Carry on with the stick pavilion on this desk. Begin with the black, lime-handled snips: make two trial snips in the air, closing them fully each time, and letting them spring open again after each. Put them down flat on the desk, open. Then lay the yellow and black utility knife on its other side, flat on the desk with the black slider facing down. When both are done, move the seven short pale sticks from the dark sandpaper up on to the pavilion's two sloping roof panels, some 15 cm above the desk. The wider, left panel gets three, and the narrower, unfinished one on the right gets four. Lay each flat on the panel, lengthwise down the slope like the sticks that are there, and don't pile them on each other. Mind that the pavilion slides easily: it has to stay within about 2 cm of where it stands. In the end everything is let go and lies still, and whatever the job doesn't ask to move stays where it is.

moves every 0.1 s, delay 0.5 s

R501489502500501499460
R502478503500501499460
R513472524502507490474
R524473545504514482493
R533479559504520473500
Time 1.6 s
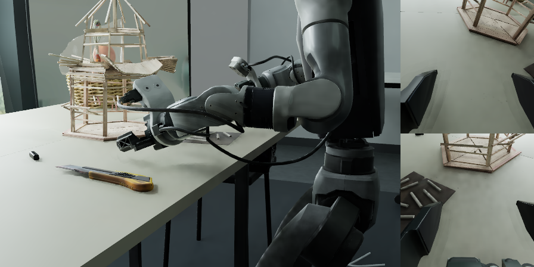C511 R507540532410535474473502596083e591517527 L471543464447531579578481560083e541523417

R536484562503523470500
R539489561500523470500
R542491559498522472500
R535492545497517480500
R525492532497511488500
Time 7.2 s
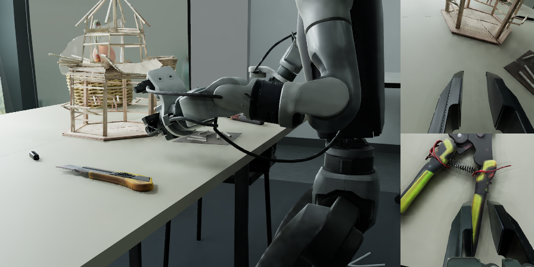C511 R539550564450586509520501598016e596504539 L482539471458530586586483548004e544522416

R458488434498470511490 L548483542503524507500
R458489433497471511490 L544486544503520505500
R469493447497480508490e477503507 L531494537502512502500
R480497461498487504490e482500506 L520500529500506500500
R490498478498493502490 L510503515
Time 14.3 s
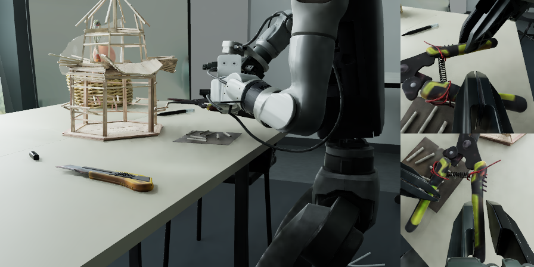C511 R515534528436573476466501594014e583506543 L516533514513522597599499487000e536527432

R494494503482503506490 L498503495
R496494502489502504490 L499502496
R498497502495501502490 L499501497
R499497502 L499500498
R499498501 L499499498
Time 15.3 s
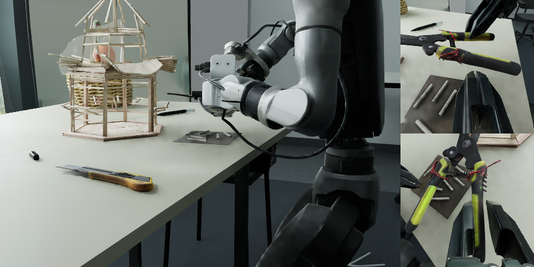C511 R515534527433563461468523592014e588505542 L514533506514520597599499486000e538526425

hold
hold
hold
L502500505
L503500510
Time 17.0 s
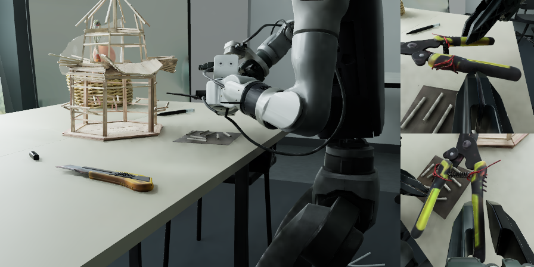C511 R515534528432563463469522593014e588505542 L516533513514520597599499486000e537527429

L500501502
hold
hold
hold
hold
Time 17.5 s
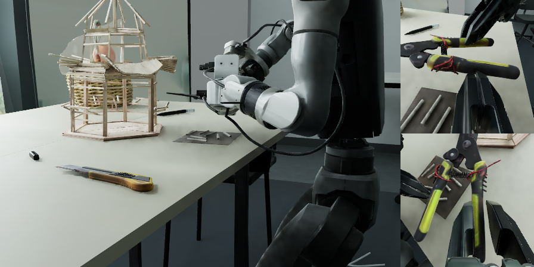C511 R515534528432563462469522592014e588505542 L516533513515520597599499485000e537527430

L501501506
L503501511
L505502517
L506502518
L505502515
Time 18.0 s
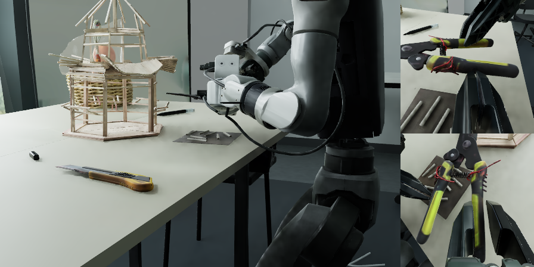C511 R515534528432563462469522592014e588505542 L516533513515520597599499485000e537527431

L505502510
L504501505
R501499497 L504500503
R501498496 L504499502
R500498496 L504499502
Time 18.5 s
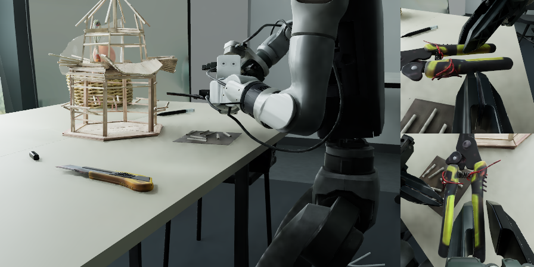C511 R515534528432563463469522593014e588505542 L517534520514520597599499486000e536528434

R500497496 L503498502
R500497495 L503498502
R500497495 L503498502
R500497495 L503498502
R500498495 L503498502
R500498495 L503498501
R500498496 L503498501
R500498495 L503498501
R500498495 L503498501
R500498496 L500498491
R500498495 L497497481
R500498496 L494496472
R499500502 L490496467
R500503506502503499490 L494492474
R500503507502503499490 L497489483504501501500
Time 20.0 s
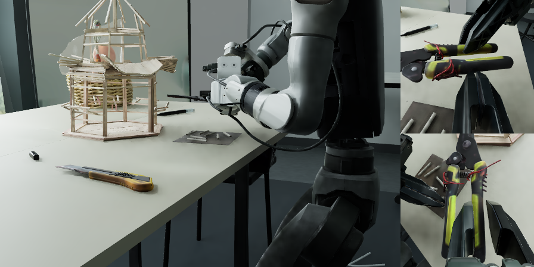C511 R515535529432564464470521593014e588505542 L517534520514521597599499486000e536527434

R500503506502503499490 L501490492504502501500
R500502506 L501492496503501501500
R500502504 L503494502
R500500503 L505496506
R499499502 L507498510
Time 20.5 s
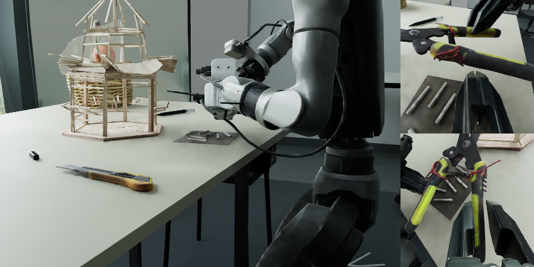C511 R515533526432561459467524591014e588505542 L514535509512523597599498488000e537526427

L508498514
L509498518
R500499497 L511499521502503500500
R500499497 L511499521
R500499497 L510499520
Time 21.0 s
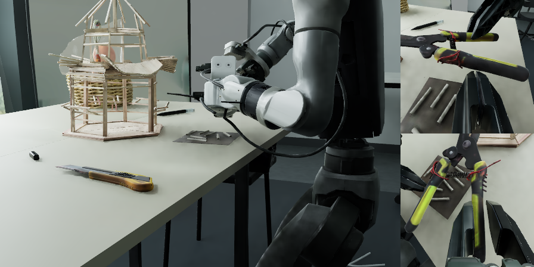C511 R515534528432563462469523593014e588505542 L514534510511522597599499488000e537526428

R500499497 L508499516
R500499497 L507499512
R500500498 L506499506
R501499496 L506498504
R500498495498498501490 L505497502
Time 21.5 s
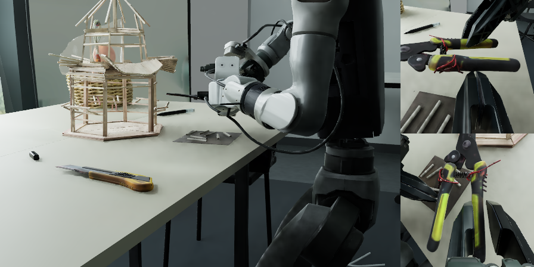C511 R515534528432563463470522593014e588505542 L516534518513521597599500487000e536527433

R500498495498498501490 L505496502
R500498495498498501490 L505496502
R500498495 L505496502
R500498495 L505497502
R500498495 L505497502
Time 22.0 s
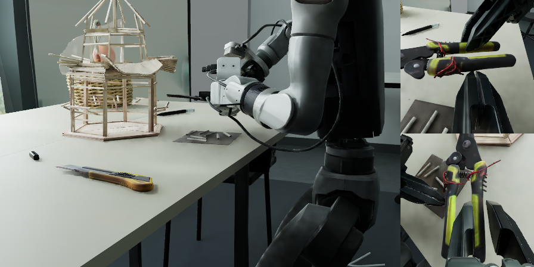C511 R515535529432564465471521593014e588505542 L517535520512521597599500488000e536528435

R500498495 L505496502
R500499495 L505497502
R500499495 L505496502
R500499495 L505496502
R500498495 L505497502
R500498495 L502496492501501499540
R500498495 L498496481501501499540
R500499495 L486496458498496500540
R502502499 L472498440494490501531
R504505515503505498490 L473492433491487501517
R507504520503506498490 L471490434489485501507
R515503529503509498490 L467493434486481500500
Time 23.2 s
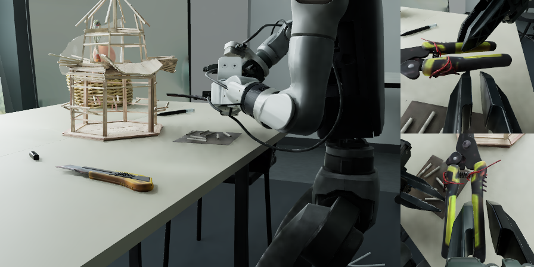C511 R515533528431562463469521593014e588505542 L519534518516520597599499484028e537527432

R519500536503512499490 L466495434484479500500
R523500541503515498490 L466496434483477498500
R522498543504517498490 L465497433481476497500
R523498543503518497490 L465496432481475494500
R524498543503518496490 L465496431481475493500
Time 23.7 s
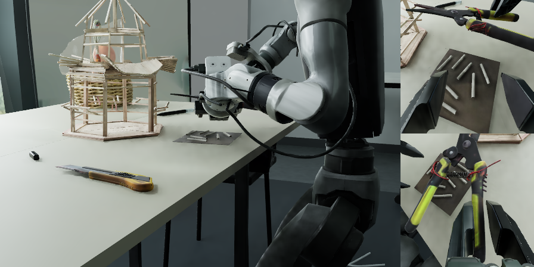C511 R518534529433563461470526592014e591504541 L505536490493538592600499508059e541522416

R525499541501519496490 L465495431482475490500
R526500541501519496490 L464493431483475490500
R527502541501518496490 L464490429484475488500
R528503542501517495490 L464488429486476488500
R524509540501515496490 L462486433489480489500
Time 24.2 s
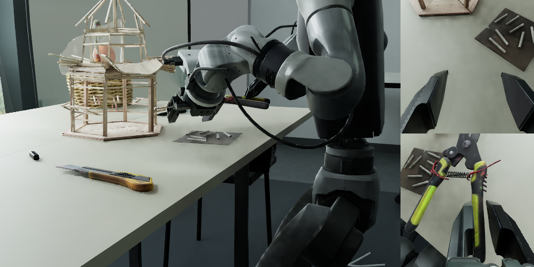C511 R529536544430567477493526596014e600501538 L490536461467563570590500543059e540513407

R520515538502513496490 L462486437492482490500
R511517526502508497490 L471498459496489494500
R505518514501504497490 L480510479498493497500
R502511507 L491511494
R504506506502501498490 L495503496e499495499
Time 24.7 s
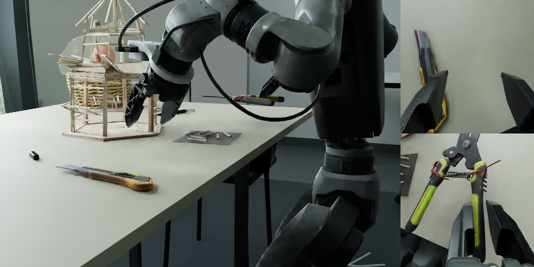C511 R539537558430571492517528595014e604499536 L474532432460583539571501570059e531503402

R505502506502502498490 L497497496e501493497
R504501505502502499490 L498495498
R504501505502502498490 L497494498
R504501505502501498490 L497494497
R503500505 L497494498
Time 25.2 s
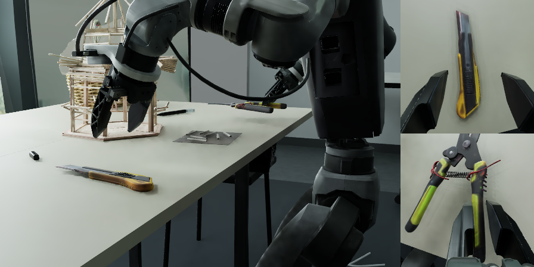C511 R541542563430572496523527593014e603500537 L467534422462587531563500577059e525496402

R502500504 L498496499
R501500503 L499498499
hold
hold
hold
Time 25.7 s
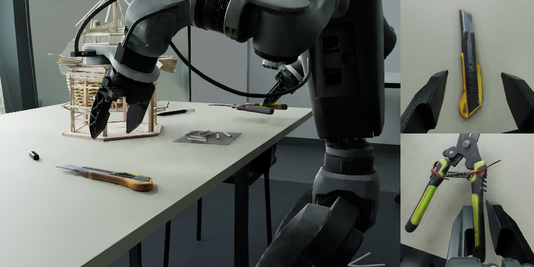C511 R541543564431572497524526594014e603500536 L466534422461587531563500577059e525495401

hold
R498505500 L502503498500499500500
R496510500 L504506496500497500500
R495515499 L502512498500493500500
R496518497 L499517502501490500500
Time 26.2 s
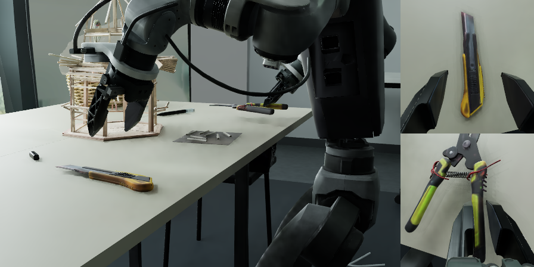C511 R541543564431573497524526594014e603500537 L466533422461586532563500577059e525496401

R497515498 L497517503501492500500
R498512498 L497514502500497500500
R499507498 L498508501
R499504498 L499505501
R499502498 L500502502
R499502498 L500502502
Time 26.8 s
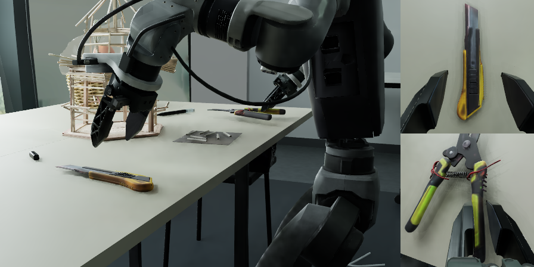C511 R540547565431573498524525594014e601502537 L467538421459586529556498583059e526499402

R499501497 L500502502
R499501497 L500502502
R499501498
R499501498
hold
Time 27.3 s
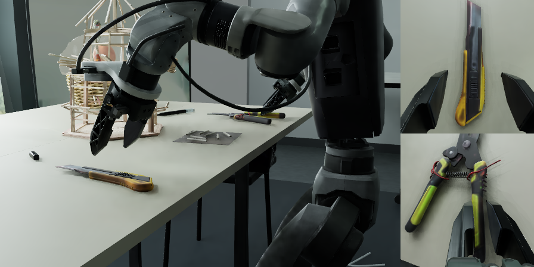C511 R540549565432573498524525594014e601502536 L466540421458586529555499583059e526500403

hold
hold
R500500500500500500514
R500500500500500500514
R500500500500500500511 L498505501
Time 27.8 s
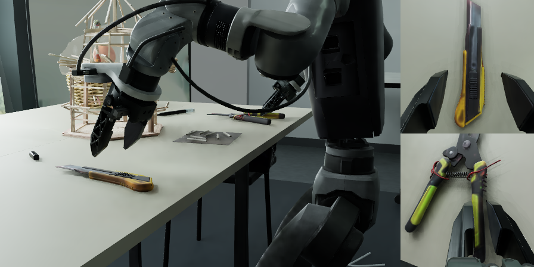C511 R540549564431573498524525594014e601503536 L466540422458586529556499583059e526501403

R502501500 L496511502
R505492500 L494518502
R509483500 L494521501
R510473501 L495520500
R508468502 L497517500
R505473501 L498512499
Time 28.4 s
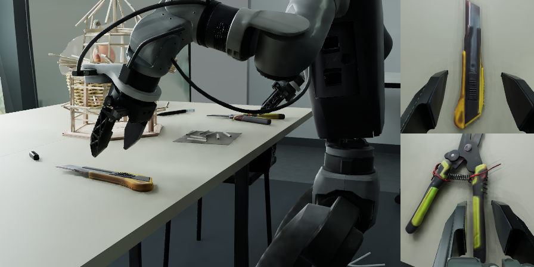C511 R539548564431572498523525594026e601502536 L466541423458586529556499583059e526502404

R503480501 L499508499
R501490501 L499504499
R501495502 L500502499
R502499502
R502499502
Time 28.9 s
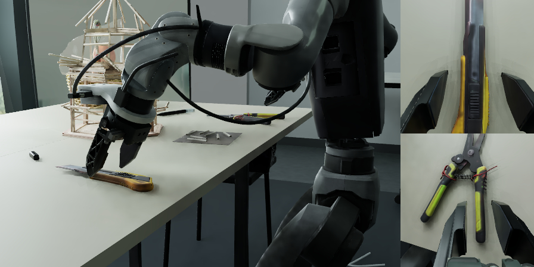C511 R543539564431573498524525594026e604498537 L464549423459586529556499583059e525505406

R502499502
R502499502
R501500502
hold
hold
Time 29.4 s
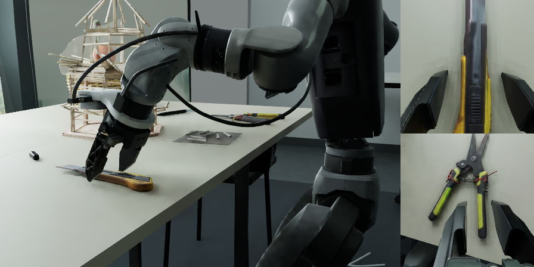C511 R543537564431572497523526594026e604497537 L464550423458586529556499583059e525505406

hold
hold
R496498492499500502533 L500500500500499500460
R493496484498499504533 L500500500500499500460
R484491465495496510521 L500499500500500500460
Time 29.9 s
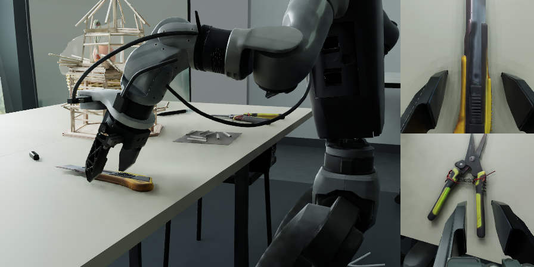C511 R543537565431573498524525594026e605497537 L464550423458586529556499583059e525505406

R479488453492494513505 L500499501500500500467
R475485444488492517500 L500487502500500501467
R476484443486490519500 L500476501500500501467
R475484444482488520500 L511462516511499506490
R475485442480486520500 L521456530521498511490
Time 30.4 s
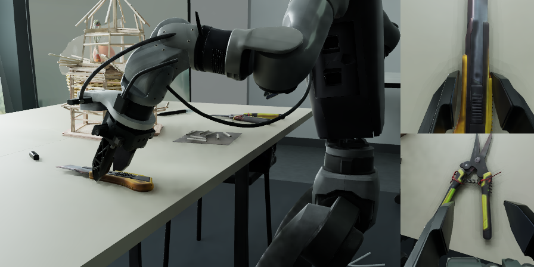C511 R541536560428569496522528593058e605499535 L464550423458586528555499584033e525505406

R476485442477484519500 L529457545533498514490
R477486441475483518500 L528458548538498516490
R478486442473481515500 L529462548543501512490
R479487441471481513500 L529463547546504508490
R480486440470480511500 L529463547549509503490
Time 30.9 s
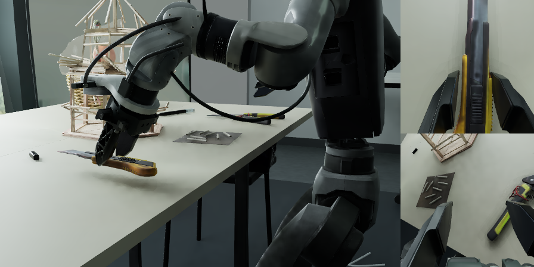C511 R530529537414544473499551586059e604507528 L468542427455582536554492584033e529507406

R480486439470479509500 L531465549551512499490e521516523
R479485439471478507500 L532464551550517494490e512513521
R480486437472478505500 L533464553550520490490
R479486438476480503500 L531463556545522488490
R479486440479481501500 L530465558539522487490
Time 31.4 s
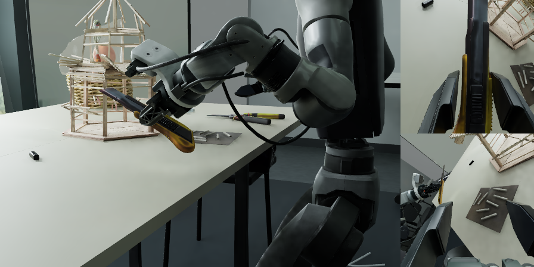C511 R520523515419507442466574557059e596516525 L480528448446537575556449565033e543521414

R483489453487487500500 L520474548525517491490
R488492464493492500500 L512483538513511495490e496503513
R495494478498496500500 L506491522505507498490e498500500
R499494486499497501500 L506492514504505499490
R501495491499497502500 L505494507504503500490
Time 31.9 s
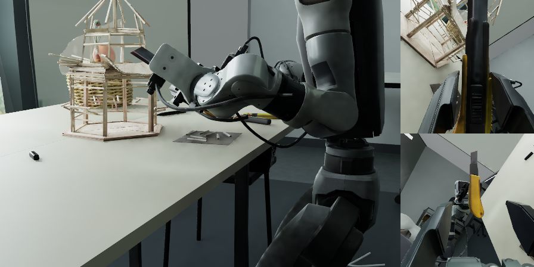C511 R509516492437476426448584516059e582523521 L491513470466482592555417505033e547527425

R502493491498497502500 L505495506503503500490
R502494491498497502500 L506495505503503500490
R502494491499497502500 L506496505502503500490
R502494493499497502500 L505496504502503500490
R501495496 L503498503
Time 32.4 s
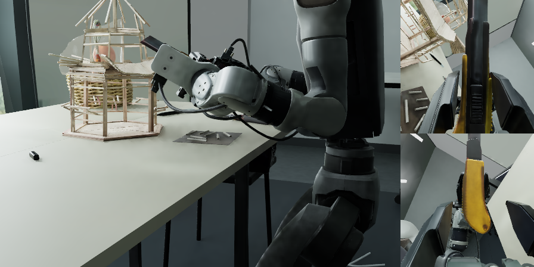C511 R506516485440474425450586510059e575525518 L492510478471475593551414493033e545528431

R501498498 L502499502
hold
hold
hold
hold
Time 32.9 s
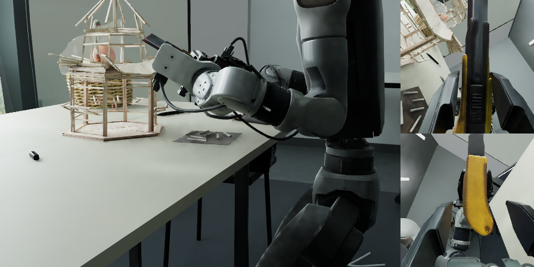C511 R506514484442472423448585508059e575525518 L493509479473474593551414490033e545528431

R495498494501501499500
R491496489502501498500
R487494484503501498500
R486494482503501498500
R488496485
R492498489
R496500494
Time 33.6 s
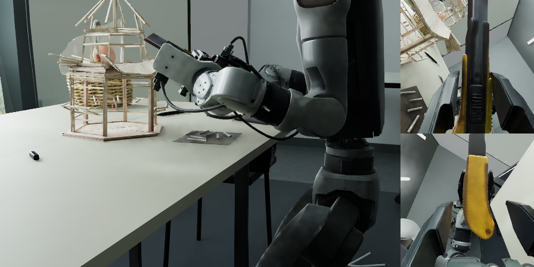C511 R505513482442473423449585509059e574525517 L494509480474473593551414490033e545528431

R498501497
R499502499
hold
hold
hold
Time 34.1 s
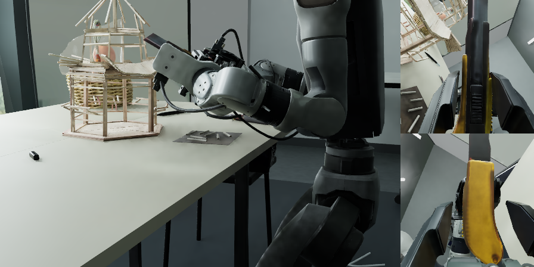C511 R501511476441475423450586511059e570526513 L494509480474473593551415490033e545528431

hold
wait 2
R499500500500500500460
R499499500500500500460
R500499500500500500460
R500499500500500500461
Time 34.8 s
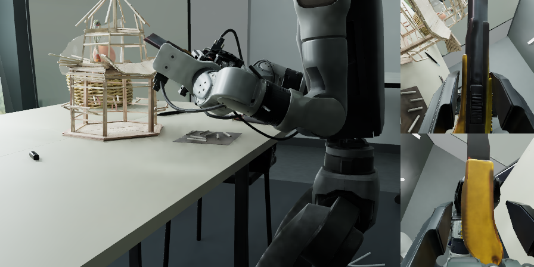C511 R501512476440476423450586512059e570526513 L494509480474473593551415490033e545528431

R500499500500500500461
R500500500500500500461
L500500500500500500527
L500500500500500500527
R501499500 L500500500500500500523
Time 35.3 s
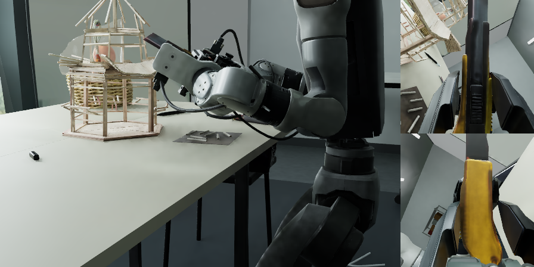C511 R500512476440476423450586512040e570526513 L494509480474473593551415490033e545528431

L500500500500500500505
R507500509 L502502494e504497487
R514503517501501501490 L503503489e507496482
R528505536509506501490 L509507482497499503500
R538504549515512501490 L512511479494498505500
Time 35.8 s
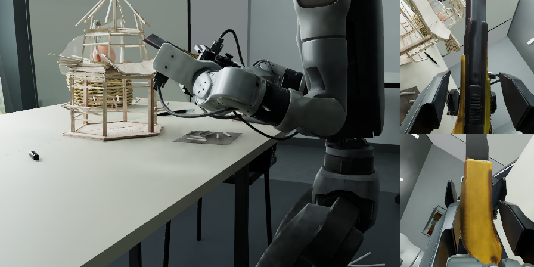C511 R500512476440477423451586512040e571526514 L494509480474473593551415490058e545528430

R544501557523516501490 L514515495486497510500
R543498559526518501490 L512513513482496513500
R540498561530519499490 L511513525479497516500
R537500562532519497490 L509516527477497517500
R533501565534518495490 L508518525475498518500
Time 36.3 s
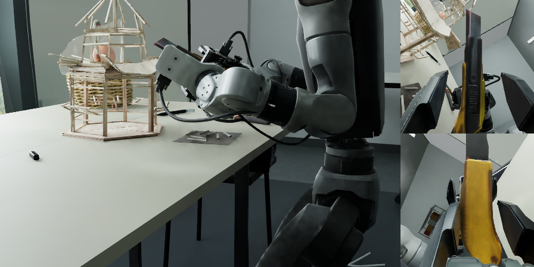C511 R509515486436484425453585523040e580523517 L497512475474475593553415492058e548527426

R531503567535518492490 L508519524475499518500
R527507571535517489490 L507521522474501518500
R525510573535516486490 L507523521474502518500
R521513576533513483490 L506523520474504518500
R520516578531513480490 L507524520475505517500
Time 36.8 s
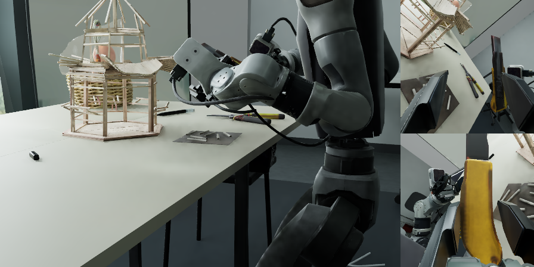C511 R527517510419517444469569566040e602512523 L501517483474498596570431518058e552526425

R518519580527512478490 L508526519475506516500e472498496
R517520581524511477490 L509528518475507515500e470497499
R514523583520510476490 L510529518476508514500
R512524582517508477490 L511530518477508513500
R509528579514507480490 L514533515480507510500
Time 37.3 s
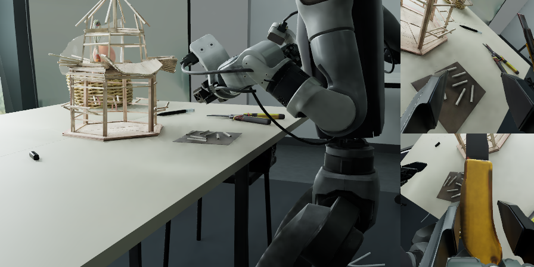C511 R536522537420554474493534594040e609500529 L504525493475526593587463534058e547526425

R508531576511506481490 L516534512483505508500
R506530554507505487490 L514527508490502504500
R508529535505504490490 L510519506495501502500
R510520517503503494490 L503509503
R507506513504502497490 L500504501
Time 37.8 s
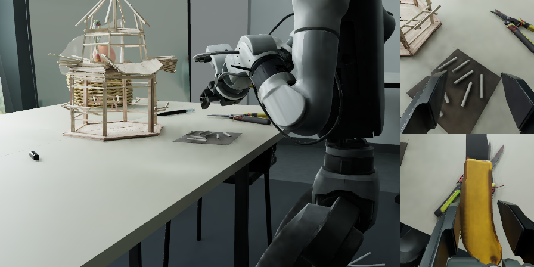C511 R539533567440580498507508599040e601491542 L509535502479550584596493528058e536526427

R506497512504502498490 L497502499
R503493512504502500490 L497502499
R503493512504502500490 L497501499
R503492512505501500490 L496501499
R502493510504501500490 L497501499
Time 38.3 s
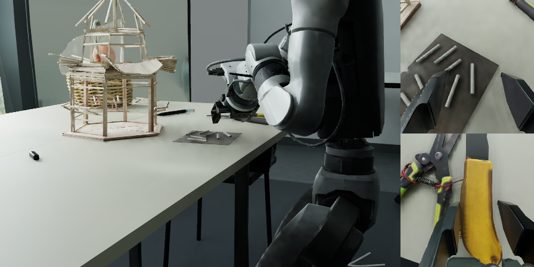C511 R539544578450586501511505599040e591490547 L514542504481557580597498524058e535526429

R500495507 L498501499
R500497504 L498501499
R500498502
hold
hold
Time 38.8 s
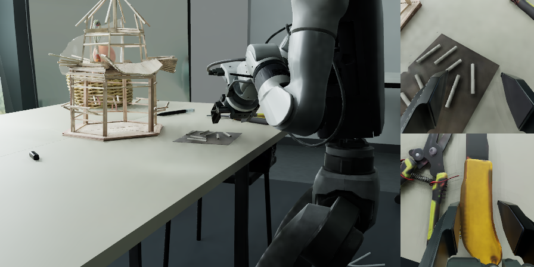C511 R540543580450587504511502599040e591490548 L514542504480557580597499525058e535526429

hold
hold
R498507500 L500500500500500500460
R495512501 L500500500500500500460
R494519501 L500500500500500500465
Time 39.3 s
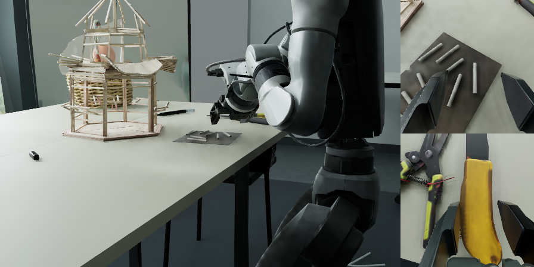C511 R540542581450586505512501599040e591490548 L513542504479557580597499526058e535526429

R496523500 L500500500500500500484
R499520499 L500500500500500500494
R500514499
R500507499
R499504499
R499502498
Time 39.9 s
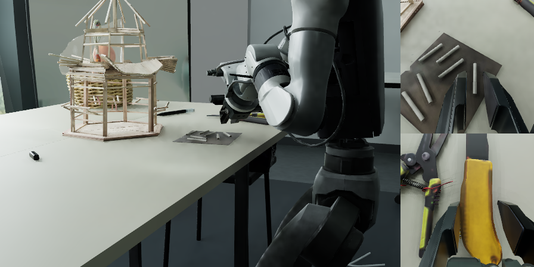C511 R538547582449586505512501599040e589492548 L513542504479557580597499526012e535526429

R499502498
R498502498
R498502498
R499502498
hold
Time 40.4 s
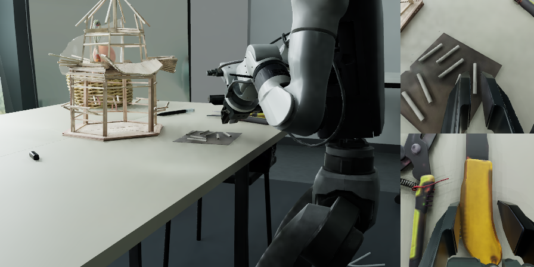C511 R538549582450587505512501599040e588494548 L513542504479557580597499526011e535526429

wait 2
R500500500500500501514 L500500500500500500505
R500500500500500501514 L501500500500500500505
R500500500500500501513 L500503501
L500507502
R503490499 L500511503
R507481499 L501513504
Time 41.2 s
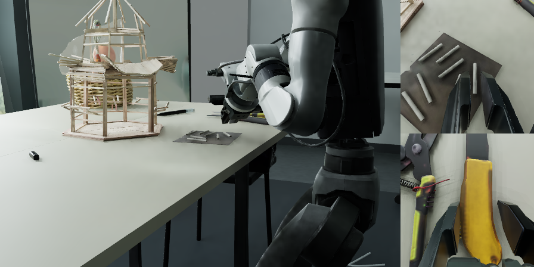C511 R538550581450586505511501599040e588494547 L513542504479557580597499526012e535526429

R508472499 L501512503
R505467499 L501510503
R501472499 L500507501
R498479499 L500504501
R497489499 L501502500
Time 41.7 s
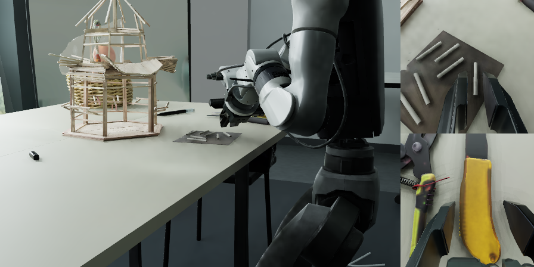C511 R540548581450587505512501599053e589493547 L513545505479557580596499527015e536526429

R500495500
R500498500
hold
hold
hold
